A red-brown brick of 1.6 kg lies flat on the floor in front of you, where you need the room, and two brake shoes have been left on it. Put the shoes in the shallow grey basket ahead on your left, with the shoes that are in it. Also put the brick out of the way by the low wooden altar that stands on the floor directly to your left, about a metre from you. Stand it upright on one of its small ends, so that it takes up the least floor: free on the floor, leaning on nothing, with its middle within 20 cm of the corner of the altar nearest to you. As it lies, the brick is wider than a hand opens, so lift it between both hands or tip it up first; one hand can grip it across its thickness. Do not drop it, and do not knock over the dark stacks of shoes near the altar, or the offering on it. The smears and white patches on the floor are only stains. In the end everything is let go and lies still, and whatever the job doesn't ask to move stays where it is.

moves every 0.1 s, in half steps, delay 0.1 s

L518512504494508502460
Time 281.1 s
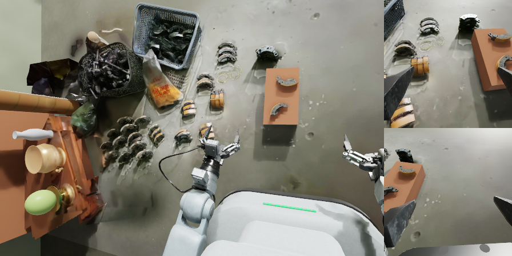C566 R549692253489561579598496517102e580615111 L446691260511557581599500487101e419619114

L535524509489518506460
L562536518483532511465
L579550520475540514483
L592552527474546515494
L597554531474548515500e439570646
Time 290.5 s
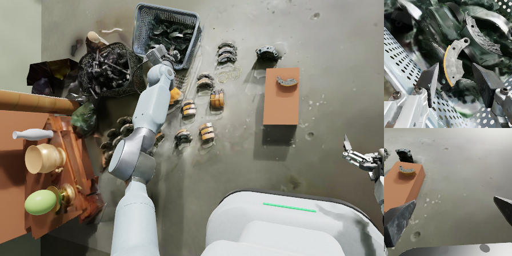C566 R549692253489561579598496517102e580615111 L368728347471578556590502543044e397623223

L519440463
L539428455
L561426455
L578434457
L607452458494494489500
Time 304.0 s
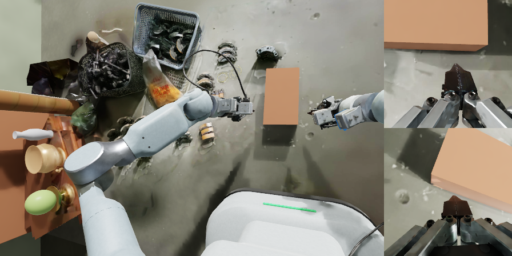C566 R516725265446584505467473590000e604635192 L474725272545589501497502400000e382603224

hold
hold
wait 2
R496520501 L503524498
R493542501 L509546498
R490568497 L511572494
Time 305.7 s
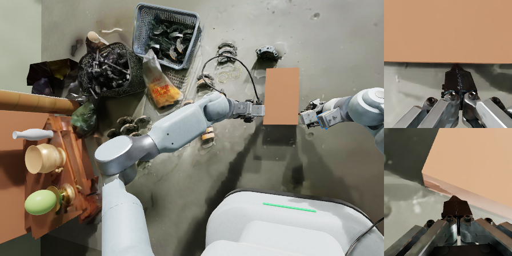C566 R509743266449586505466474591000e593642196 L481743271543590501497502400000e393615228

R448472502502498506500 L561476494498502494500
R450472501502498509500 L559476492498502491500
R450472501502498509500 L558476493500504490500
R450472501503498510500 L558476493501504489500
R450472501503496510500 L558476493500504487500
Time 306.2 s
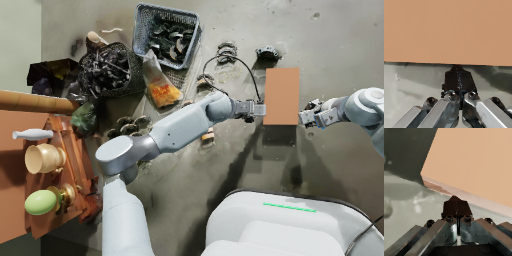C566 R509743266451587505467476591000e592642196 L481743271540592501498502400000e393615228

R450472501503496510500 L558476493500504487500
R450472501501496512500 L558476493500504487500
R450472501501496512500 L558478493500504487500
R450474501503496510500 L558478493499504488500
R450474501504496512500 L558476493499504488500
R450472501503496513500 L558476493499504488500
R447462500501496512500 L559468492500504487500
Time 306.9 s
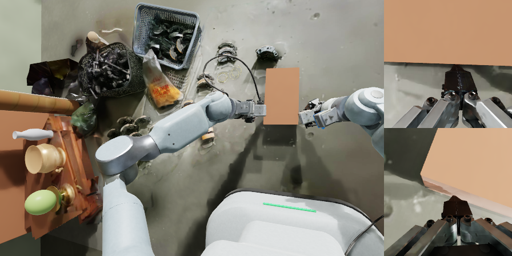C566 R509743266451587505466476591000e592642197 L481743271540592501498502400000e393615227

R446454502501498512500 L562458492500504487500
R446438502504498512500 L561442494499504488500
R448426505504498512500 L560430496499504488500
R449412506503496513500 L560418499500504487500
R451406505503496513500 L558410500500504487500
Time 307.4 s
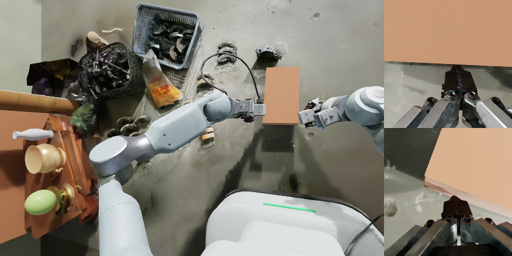C566 R509735266452587504466477591000e595641196 L481736271539592501499502400000e390611227

R454398513504496512500 L558402506500506487500
R454396515504496512500 L556398507500506487500
R456396521503496513500 L555398513500504487500e486478501
R457396523503496513500 L554402514500506487500e488482501
R460400526504496512500 L553406517502506486500
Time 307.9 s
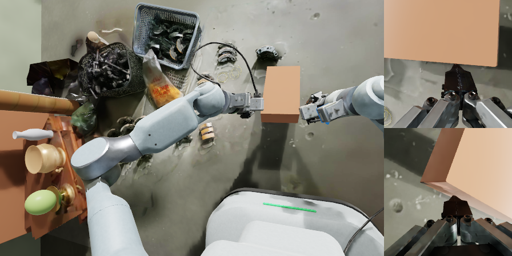C566 R509720269451587504466477591000e598638198 L481720275540592501499501400000e385605227

R458404527506496511500 L552410518501506489500
R458414525504496512500 L551420514499506488500
R458420525504496512500 L551426511499506488500
R459430522504498512500 L550436506499506488500
R459436519504498512500 L550442502500506490500
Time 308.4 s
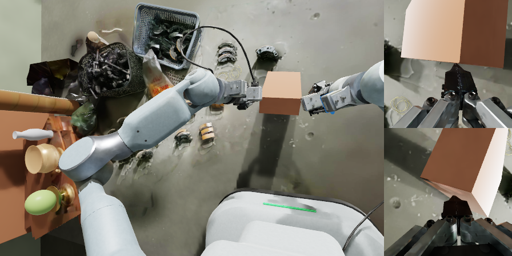C566 R510706275451587504466477591000e600636202 L482705282541591501499502400000e383600228

R500500500500500500500 L500500500500500500500
R500500500 L500500500500500500500
R499504493 L505498494
L506494495
L507494499
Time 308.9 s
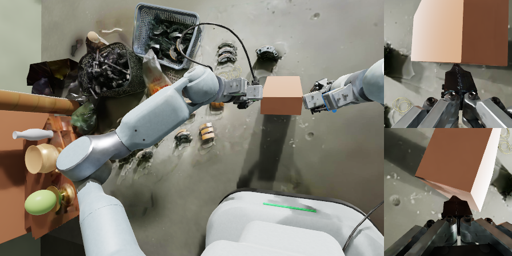C566 R510706275452587504466477591000e600635202 L482704281541591500499501400000e383599229

L507496502
L507496502
L507496502
L507496502
L507496502
R493494501 L514492502
R484490499 L522488498
R483488498 L524486499
R480488497 L528484496
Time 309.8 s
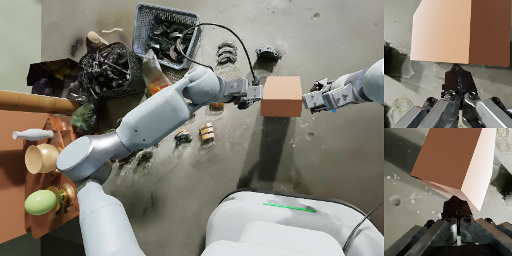C566 R510705275452588504467477592000e600635203 L482704281540592501500501400000e383599229

R482488499e505492514 L526484498
R482488499e505492514 L526484498
R482488499 L526484498501504494500
R482488499 L526484498501504494500
R482488499 L526484498501504494500
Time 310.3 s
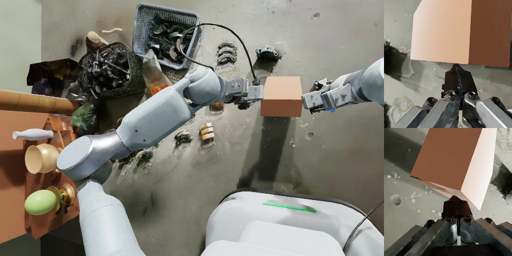C566 R510705275453588504467478592000e601634204 L482703281539592501500501400000e383599229

R480488497 L526486498501504494500
R480488497 L526486498501504494500
R482488499 L526484498501504494500
R481486505 L527484502501504494500
R482484509 L525484506501504494500
R482482519 L525482516501504494500
R481482525 L526480523
R484480535e495486536 L527480535
R484482538e496484541 L527480538
R485484542 L526482543
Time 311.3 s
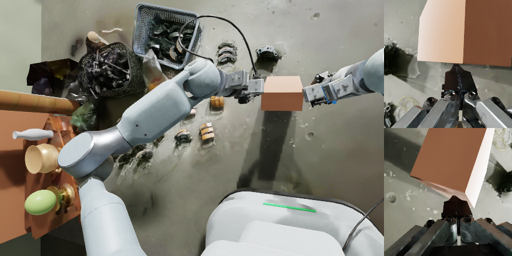C566 R511703282453588504467478592000e600632209 L483702287540592501500501400000e386598232

R486486544 L527484542
R487490543 L527488542
R488492540 L526490540
R488494537e490486536 L525492536
R490496533e493484536 L524494532
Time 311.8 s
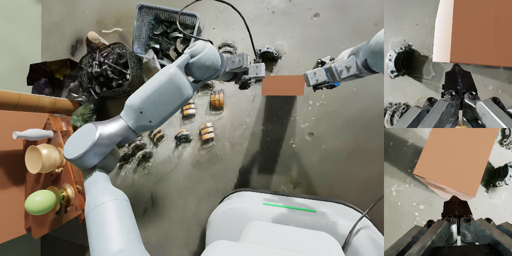C566 R512703291453588505467477592000e598630216 L484701297540592501500501400000e390598237

R489498529 L524496527
R490498526 L523496523
R489500521 L522496518
R491500517 L519498515
R490500513e496488518 L519498508
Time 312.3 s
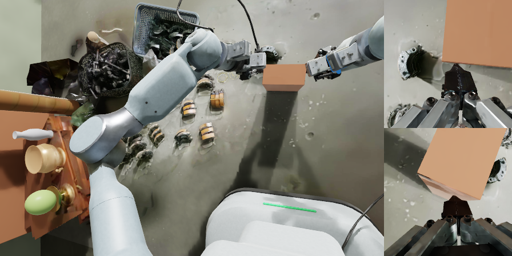C566 R513703299452588505467477591000e596628221 L485701305540591501499502400000e395599241

R490500510e499488518 L518496507
R489500506 L517496502
R490498503 L517496499
R488498501 L518496497
R490498500 L516496495
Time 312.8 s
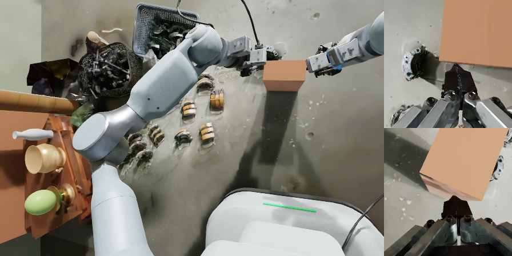C566 R513704300452588505467477591000e596626223 L485702307541591502500502400000e397599242

R489498499 L515494493
R489498499 L517494492
R489498499 L517494492
R489498499 L517494492
R489498499 L517494492
R489498499 L517494492
R508494494 L501492494
R527490492 L485488497
R553486484 L479470499498502491540
R572486475 L476458501499502486540
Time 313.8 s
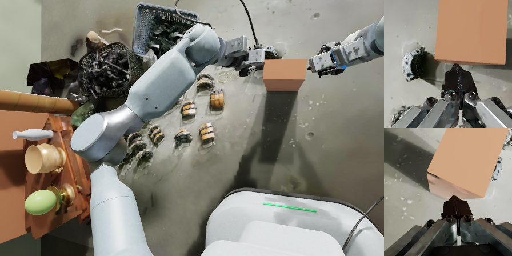C566 R517701299450587505466476591000e601624221 L484699307544590500498501400006e394598241

R592480462498502497540 L484440502500504477540
R607474455499500498540 L493428498498506468540
R611476457499500498540e576452448 L514436492498506468540
R602480462499500498540e567448453 L527454486498504471540
R575486473500500497540 L536472477497506477537
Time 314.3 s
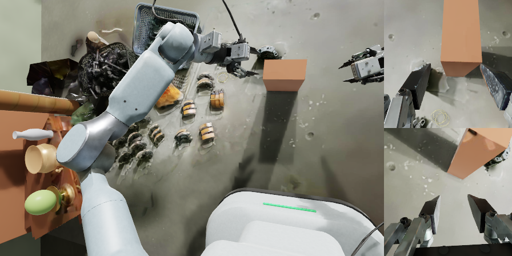C566 R541695290451587504467477591051e615617211 L486682306565576497493502400077e388596236

R555492480499500498540 L525484480497504482524
R525498486500500500535 L511494489498502491512e500518490
R514502495499500498522 L501504494e499514493
R503504498499500498510 L498504497
R504504499 L499504496
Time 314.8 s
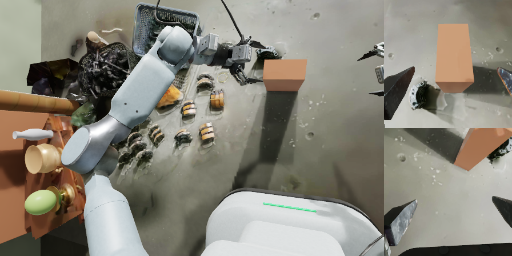C566 R548693288451587504467476591100e621613206 L489679304571570495491503400100e388599234

R504504499 L499504496
R504504499 L498504497
R504504499 L498504497
R504504499 L498504497
R504504499 L498504497
R504504499 L498504497
R503504498 L498504497
L499504498
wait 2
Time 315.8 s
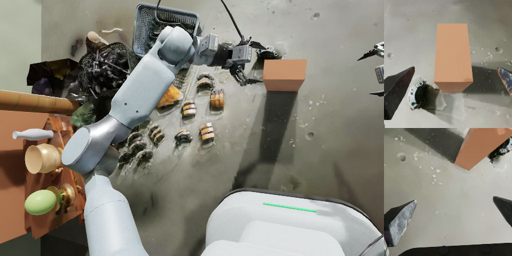C566 R548694287451587504467477591101e621613206 L489679303571570495491502400100e389600235

hold
L513520497
L526540498
L542556493
L548564493498498501500
L549560492
L547556492
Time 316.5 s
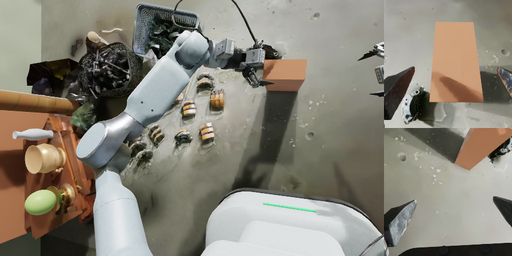C566 R548694287451587504467477591101e621613206 L499691302571571495492502400100e395605237

L539546495
L535540496
L517522499500500500460
L504508499500500500460
L497500502500500500460
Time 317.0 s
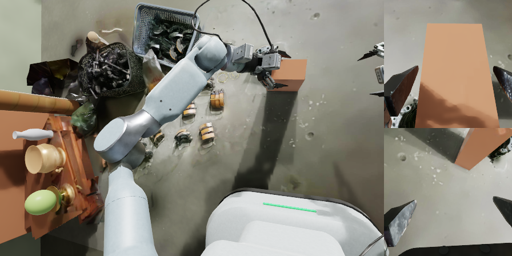C566 R548694287451587504467477591101e621613206 L506699301571571495492501400083e401610239

L498500501500500500460
L497500500500500500460
L497500500500500500460
L497500500500500500460
hold
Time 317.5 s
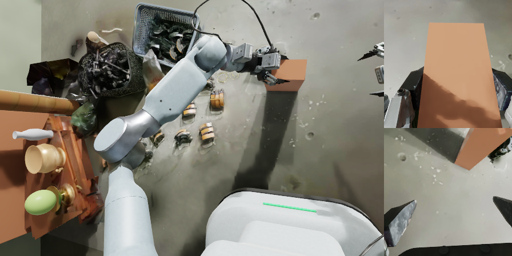C566 R548694287451587504467477591101e621613206 L506699302571571495492501400065e401610239

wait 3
L497490500
L496478501500498500490
L495454504499496498490
L502430509502494496490
L509396515504492492490
L517370522506490488490
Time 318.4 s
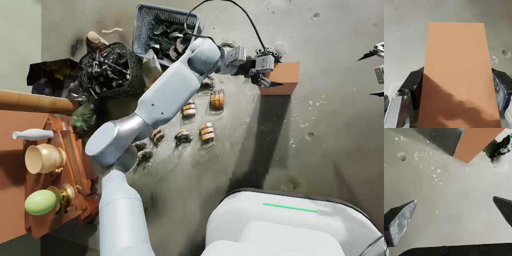C566 R548694287451587504467477591101e621613206 L500694299568573496497498400065e394606235

L505370519506492488490
L489386511507492489490
L466414498507486492490e445480449
L457430493505482494490e441486434
L448446485504470492490
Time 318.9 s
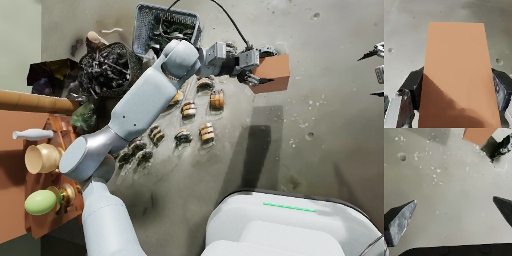C566 R548694287451587504467477591101e621613206 L490676299570571507510499401065e380599224

L441456480504460492490
L432464471506456495490
L427466468505454496490
L429462467505454494490
L430464468506454495490
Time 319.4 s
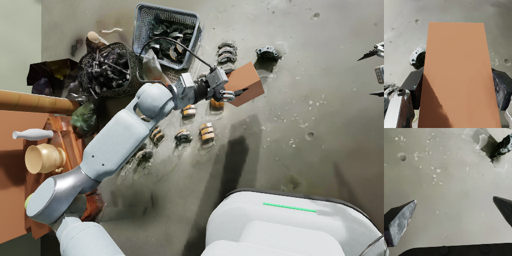C566 R548694287451587504467477591101e621613206 L468674294562571533547500412065e366590201

L428466469506452495490
L428466469505452496490
L427468468505454496490
L426472466505454496490
L425476465505452496490
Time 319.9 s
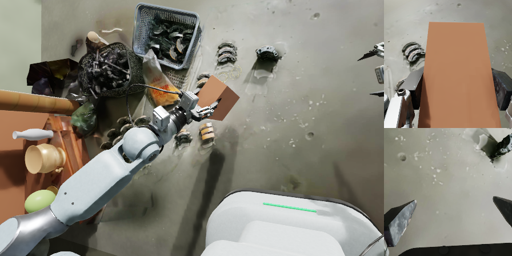C566 R548694287451587504467477591101e621613206 L439671285538571560584501446065e360569182

L425476465506452498490
L422478464506452498490
L417478461503452498490
L410482456504452499490e509438495
L406482454504452499490e510442503
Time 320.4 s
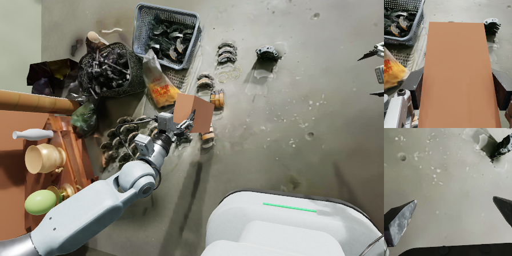C566 R548694287451587504467477591101e621613206 L415670274510570570599501485065e360554175

L406484454504452499490
L408482453504452499490
L408486447504452499490
L408488443506450501490
L408488440504450502490
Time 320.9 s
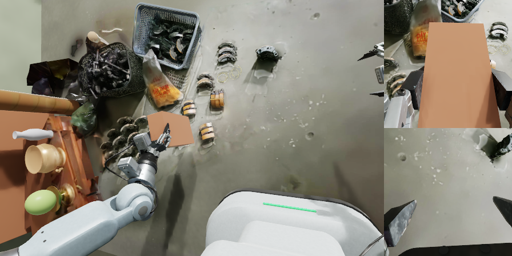C566 R548694287451587504467477591101e621613206 L384669256474570567594502535065e363543174

L410488436503450500490
L412488432503454500490
L412488432506458501490
L411486430506460501490
L408488427504462502490e511484446
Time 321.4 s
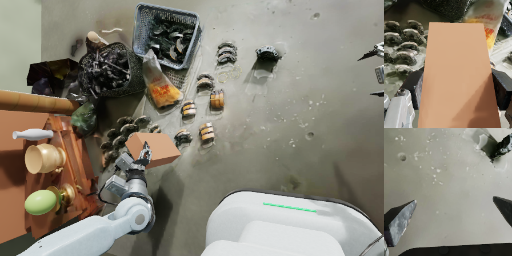C566 R548694287451587504467477591101e621613206 L361669233450571550572502570065e364538171

L406486424504464505490e514490423
L407488425505462504490
L410490423505462504490
L410488420505464504490e518492435
L408486417505462504490
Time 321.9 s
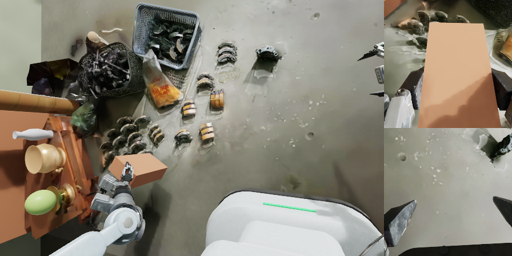C566 R548694287451587504467477591101e621613206 L341669211437571532548503588065e367535159

L408488414504462505490
L416490424502466506490
L422488432504470505490e523508432
L433488446504476505490e527514426
L439488454505476506490
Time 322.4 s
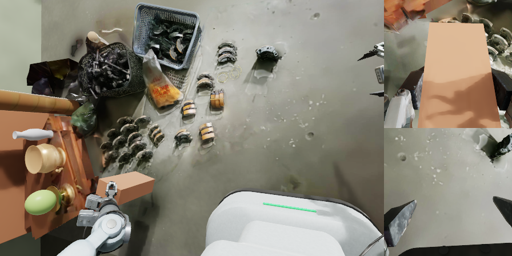C566 R548694287451587504467477591101e621613206 L324669188430570512520503598065e372534146

L455490471504484505490
L467488483502490503490e515514461
L476488496502494503490e513512467
L481488502504496505490
L487490510
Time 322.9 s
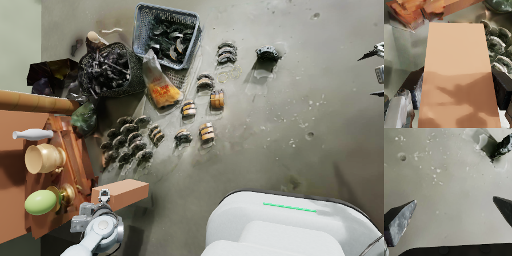C566 R548694287451587504467477591101e621613206 L317669180429570504509503600065e376536137

L489490509
L489490509
L489490509
L489490509
L491492507
L492494506
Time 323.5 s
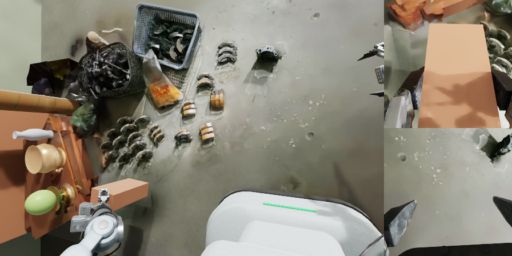C566 R548694287451587504467477591101e621613206 L316668181428569505508502600065e376537136

L495496504
hold
hold
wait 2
L488504491
L477506483500496500490
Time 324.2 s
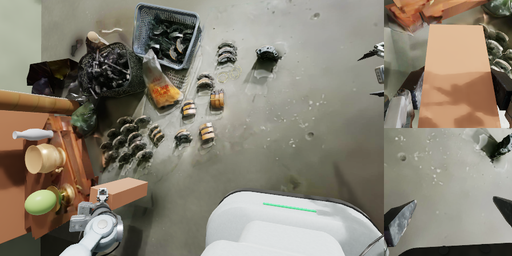C566 R548694287451587504467477591101e621613206 L315668181428569505509502600065e376537136

L458514469500490500490
L447518458498486501490e507532469
L429522451498484501490e506540468
L419524444500480500490
L409526439500480500490
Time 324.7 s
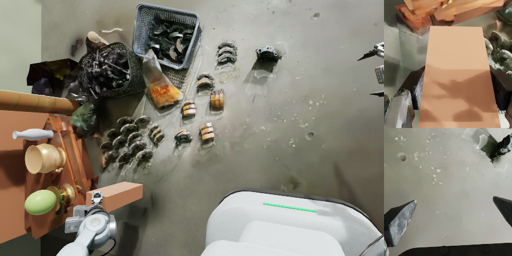C566 R548694287451587504467477591101e621613206 L303671173427569498499502600065e376543132

L407526438500480500490
L405526439498480501490
L405526439498480501490
L414524445498482501490
L422520449498484501490
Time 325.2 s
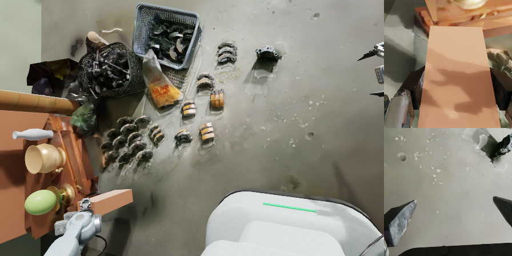C566 R548694287451587504467477591101e621613206 L280679157429569484480502598065e373553134

L437522458498490501490
L449524466
L465534474e494540505
L474540477e496546501
L485544487
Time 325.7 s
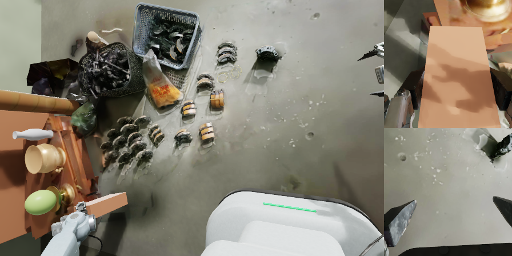C566 R548694287451587504467477591101e621613206 L269686150430569481475502597065e370562137

L492544496
L496532501
L496520501
L496512498500500500490e504516495
L498510497e504516492
